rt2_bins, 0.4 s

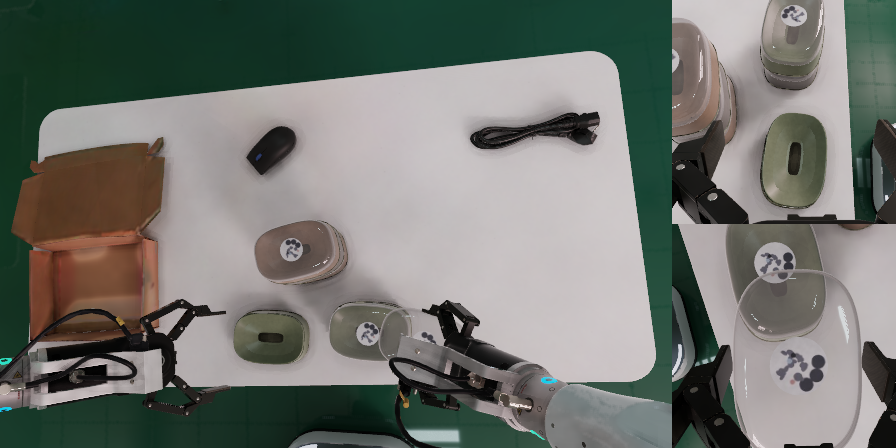R 375 -212 147, 12 45 -89, 97 -24 1, 92. L 363 66 210, 8 -71 -70, -99 -11 -1, 103. Camera 456 -200 894, 13 16 -98, 2 -99 -16

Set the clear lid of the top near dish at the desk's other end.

0 123 67 84 128 128 112 58 124 127 47 184 134 116 0
